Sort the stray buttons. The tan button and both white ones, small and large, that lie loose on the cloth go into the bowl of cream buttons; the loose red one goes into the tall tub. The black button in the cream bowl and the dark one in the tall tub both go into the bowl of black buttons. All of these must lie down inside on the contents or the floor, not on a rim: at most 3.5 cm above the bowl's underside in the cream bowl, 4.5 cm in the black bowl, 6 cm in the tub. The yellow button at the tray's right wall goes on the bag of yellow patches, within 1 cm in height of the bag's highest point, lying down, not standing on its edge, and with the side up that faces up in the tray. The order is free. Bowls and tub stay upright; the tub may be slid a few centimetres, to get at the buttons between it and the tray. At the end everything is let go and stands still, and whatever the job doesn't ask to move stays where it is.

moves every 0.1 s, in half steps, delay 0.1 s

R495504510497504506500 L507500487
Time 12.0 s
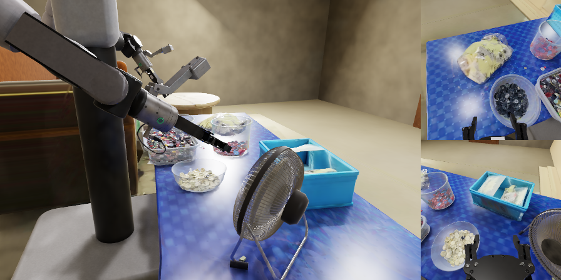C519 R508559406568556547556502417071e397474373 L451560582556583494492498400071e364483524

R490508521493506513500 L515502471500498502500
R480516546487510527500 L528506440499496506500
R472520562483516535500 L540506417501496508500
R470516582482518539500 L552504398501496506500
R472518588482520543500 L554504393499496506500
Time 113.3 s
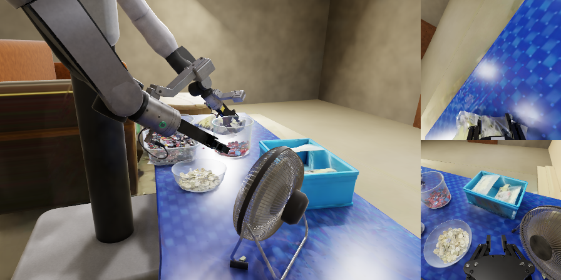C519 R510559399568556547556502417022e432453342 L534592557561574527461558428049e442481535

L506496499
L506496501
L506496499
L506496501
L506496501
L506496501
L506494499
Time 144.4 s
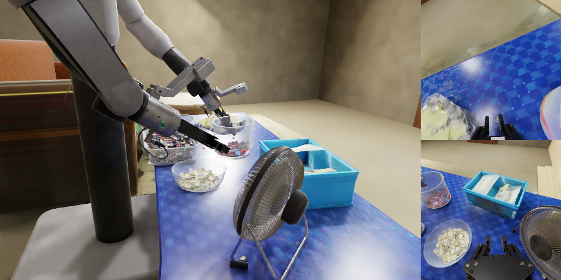C519 R510559399568556547556502417022e432453342 L529594541555582516495522403020e435484538

L502500498478478498500
L504498500486486497500
L504498502494494497500
L506498505
L506496505
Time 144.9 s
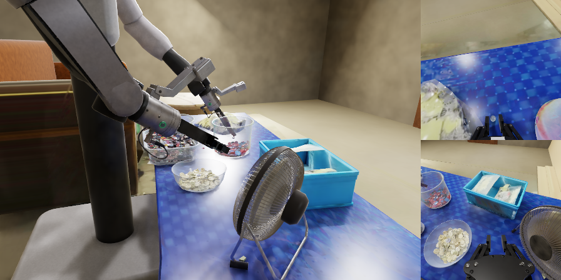C519 R510559399568556547556502417022e432453342 L528595540554584511509508401020e434485537

L508494503
L508494503
L508494505
L508494505
L508496505
L506496505
L504498502
L502498500
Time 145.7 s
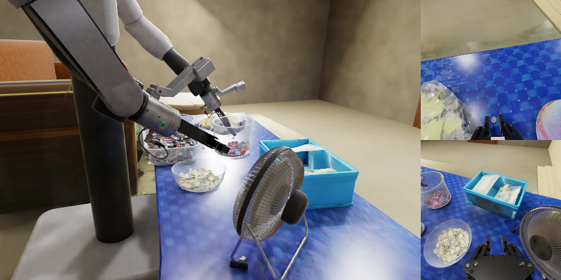C519 R510559399568556547556502417022e432453342 L528595541554583512509508401020e434485537

hold
L504496500
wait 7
L500510502
L500518502
L500518498
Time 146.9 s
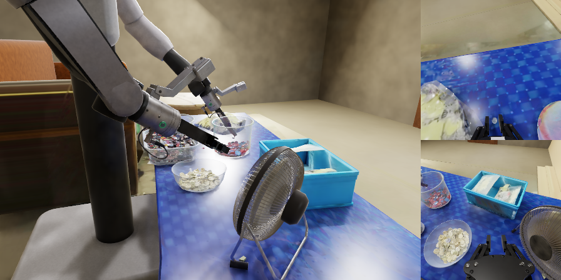C519 R510559399568556547556502417022e432453342 L529596541554583512510508401020e435484536

L500512496
L500510498
L500510498
L500506498
hold
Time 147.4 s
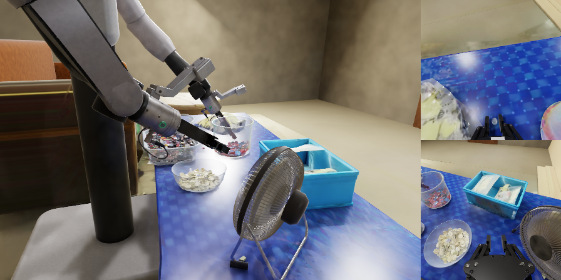C519 R510559399568556547556502417022e432453342 L529598541554583512510508401020e438484531

hold
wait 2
L500502498500500502495
L500504498500500502495
L500504500500500500495
L500504502500498500495
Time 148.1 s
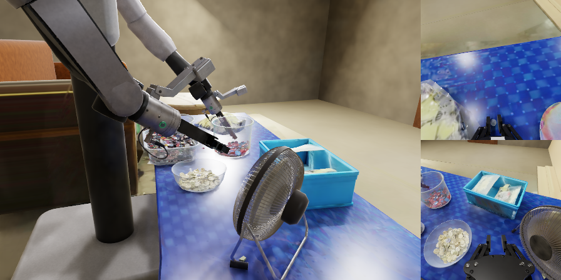C519 R510559399568556547556502417022e432453342 L530599541554583512509508401014e440484530

L498504502500498502495
L498504504500500502495
L496502504500500500495
L496502504500500500495
L496502502500500500495
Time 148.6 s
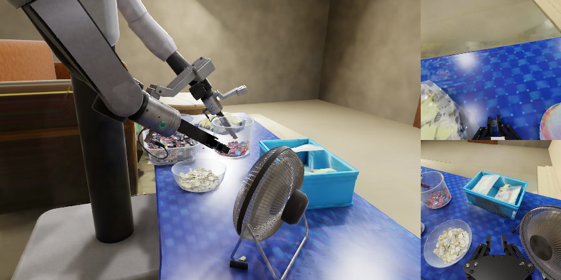C519 R510559399568556547556502417022e432453342 L530599541554583511509507401010e441484529

L496502502500498502508
L496502504
L496502502
L496502502
L498502502
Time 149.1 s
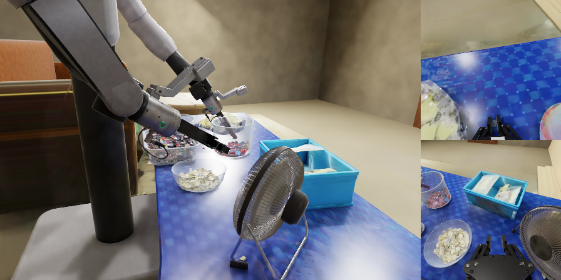C519 R510559399568556547556502417022e432453342 L530599541554583511510507401010e440484529

L498502502
L496502504
L496502504
L496502502
L498502502
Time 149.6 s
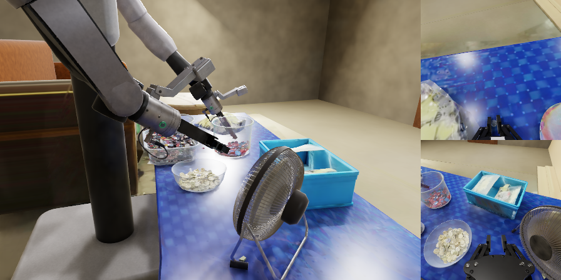C519 R510559399568556547556502417022e432453342 L530599541554583512510507401010e440484529

L498502502
L496502502
L496502502
L496502502
L498502502
L496498502
L496494504
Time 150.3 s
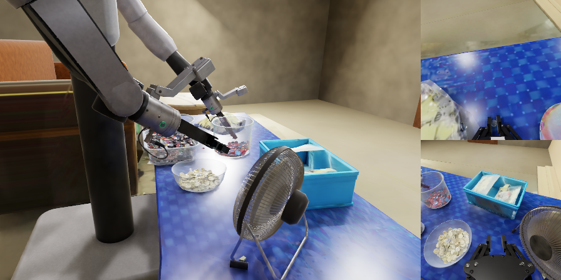C519 R510559399568556547556502417022e432453342 L530599541554583512510507401010e440484529

L492474501500504500500
L486458499498506500500
L467434491492516499500
L449418485488526499500
L436424472492528499500
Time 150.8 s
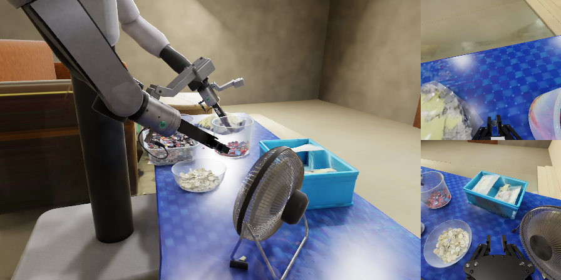C519 R510559399568556547556502417022e432453342 L525589539554584504501504400010e427483545

L430440453494528499500
L427466425496526500500e433488532
L425484419498524500500e443500513
L424492407498522502500
L426494413500522502500
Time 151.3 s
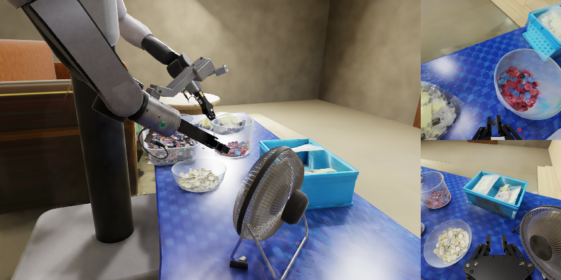C519 R510559399568556547556502417022e432453342 L507578523553584488477501403010e410479558

L426494407498524502500
L428494409500522500500
L441494402500522500500e477512486
L452494391498524502500
L477490383498524502500
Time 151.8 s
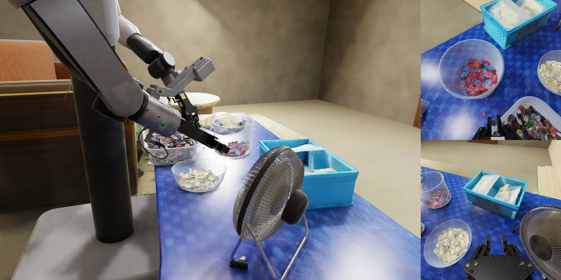C519 R510559399568556547556502417022e432453342 L491577500549584478457501410010e405480557

L495490383498524500500
L513488383498524498500
L514492387500524500500e537532443
L519490385500522500500e538530437
L519490385498520500500
